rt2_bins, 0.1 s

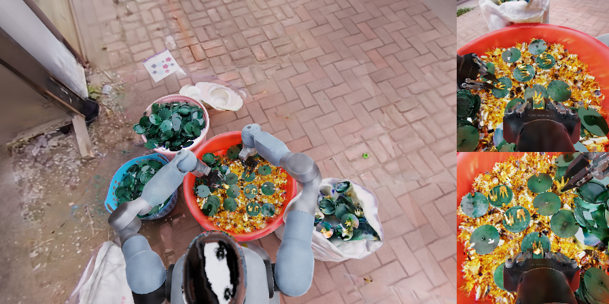R 498 -151 421, -31 2 -95, 53 84 -16, 20. L 416 -25 459, -24 -60 -76, -85 50 -13, 22. Camera 43 -36 1774, 40 -1 -92, -5 -100 -1

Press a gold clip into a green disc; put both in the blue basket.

0 128 128 128 128 128 128 255 128 128 128 128 128 128 255
